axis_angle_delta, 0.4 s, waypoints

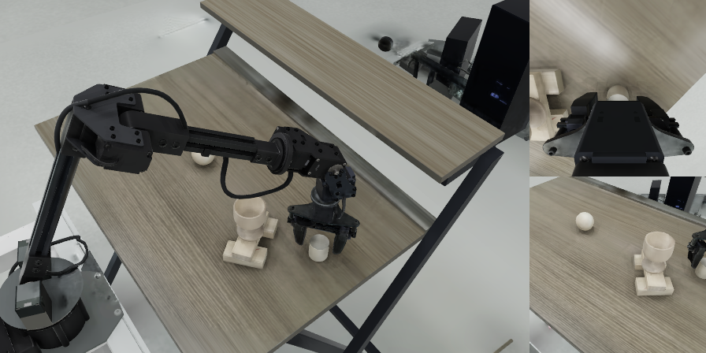R 366 -119 36, 0 1 -100, 63 -78 0, 48. Camera 28 -466 657, 40 57 -72, 82 -57 0

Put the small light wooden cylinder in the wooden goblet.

position: 0.0 0.0 -0.2; rotation: 0.32 0.95 -0.01 0.2; gripper: 0.5
